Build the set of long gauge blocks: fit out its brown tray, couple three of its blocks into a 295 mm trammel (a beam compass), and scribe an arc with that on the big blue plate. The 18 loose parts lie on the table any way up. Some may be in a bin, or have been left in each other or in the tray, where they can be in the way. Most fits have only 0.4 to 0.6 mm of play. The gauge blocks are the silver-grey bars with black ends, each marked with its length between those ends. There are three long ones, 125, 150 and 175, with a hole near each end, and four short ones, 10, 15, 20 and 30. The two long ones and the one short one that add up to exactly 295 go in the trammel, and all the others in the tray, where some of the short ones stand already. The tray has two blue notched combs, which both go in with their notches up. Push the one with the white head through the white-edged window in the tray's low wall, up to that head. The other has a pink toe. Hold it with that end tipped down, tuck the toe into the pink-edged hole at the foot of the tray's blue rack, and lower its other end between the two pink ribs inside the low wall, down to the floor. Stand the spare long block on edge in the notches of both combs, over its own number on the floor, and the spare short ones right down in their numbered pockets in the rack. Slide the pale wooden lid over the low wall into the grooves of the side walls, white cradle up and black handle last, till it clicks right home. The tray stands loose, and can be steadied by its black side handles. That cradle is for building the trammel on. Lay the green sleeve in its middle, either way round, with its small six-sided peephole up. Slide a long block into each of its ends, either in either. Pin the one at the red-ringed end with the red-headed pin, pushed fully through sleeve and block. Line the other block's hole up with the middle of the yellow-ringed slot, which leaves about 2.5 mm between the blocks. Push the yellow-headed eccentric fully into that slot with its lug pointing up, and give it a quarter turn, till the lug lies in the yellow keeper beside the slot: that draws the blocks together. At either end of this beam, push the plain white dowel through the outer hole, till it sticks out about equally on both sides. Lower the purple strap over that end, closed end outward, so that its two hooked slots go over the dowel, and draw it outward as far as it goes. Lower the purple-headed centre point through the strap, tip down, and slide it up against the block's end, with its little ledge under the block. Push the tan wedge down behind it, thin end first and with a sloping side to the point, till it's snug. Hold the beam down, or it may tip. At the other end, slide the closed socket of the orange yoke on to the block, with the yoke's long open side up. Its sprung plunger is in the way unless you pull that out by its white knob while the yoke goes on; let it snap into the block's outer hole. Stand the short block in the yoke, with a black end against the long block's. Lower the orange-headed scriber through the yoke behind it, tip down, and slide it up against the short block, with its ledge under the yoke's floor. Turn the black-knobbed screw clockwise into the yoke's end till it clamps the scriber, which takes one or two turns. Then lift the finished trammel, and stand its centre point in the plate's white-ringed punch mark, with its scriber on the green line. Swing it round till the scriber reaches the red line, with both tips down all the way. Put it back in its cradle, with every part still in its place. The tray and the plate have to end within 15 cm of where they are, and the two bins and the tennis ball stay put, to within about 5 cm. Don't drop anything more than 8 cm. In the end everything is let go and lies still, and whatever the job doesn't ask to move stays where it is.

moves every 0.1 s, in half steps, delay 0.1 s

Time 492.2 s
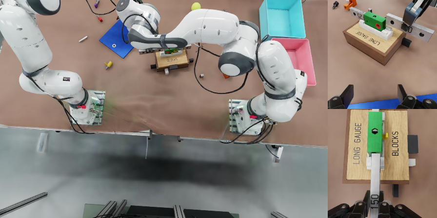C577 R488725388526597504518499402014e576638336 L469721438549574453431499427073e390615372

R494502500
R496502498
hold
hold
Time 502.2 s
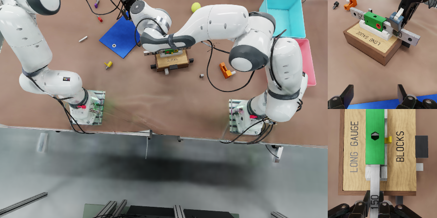C577 R494732390517598504518501402014e583627336 L469721438549574453432499427073e390615372

R530502502496498502490
R528502502496498502490
R528502500
R524502501
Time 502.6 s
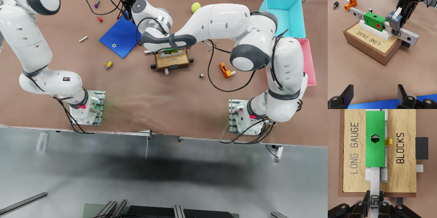C577 R495732390516599503518500402014e584626336 L469721438549574453432499427073e390615372

R520504499
R512506497
R504506496
R498504496
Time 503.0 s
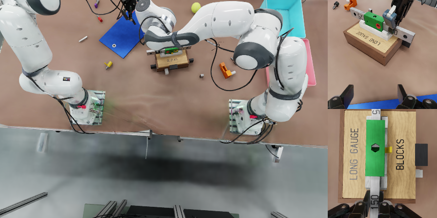C577 R499732391516599502519499402014e586624336 L469721438549574453432499427073e390615372

R496504496
R496504496
R496504496
R496504496
R496504496
R496502496
R496502496
R496502496
R496502496498500500520
R496502496498500500520
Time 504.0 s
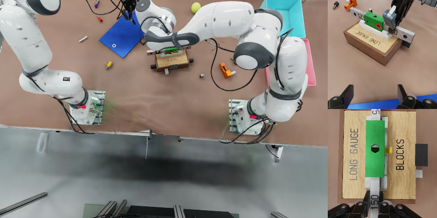C577 R499732391516599502519499402014e586624336 L469721438549574453432499427073e390615372

R496502496498500500520
R496502500500500500511
R498502506
R501502510
